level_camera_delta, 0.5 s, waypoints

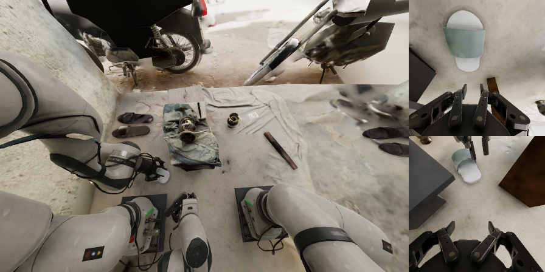R -90 778 -73, -26 91 31, 72 -4 69, 89. L -218 746 84, 55 83 -14, 27 -2 96, 40. Camera 864, 4 91 41, 100 -5 0

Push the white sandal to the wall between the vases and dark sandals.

R500500500500500500501 L497513475501502504501
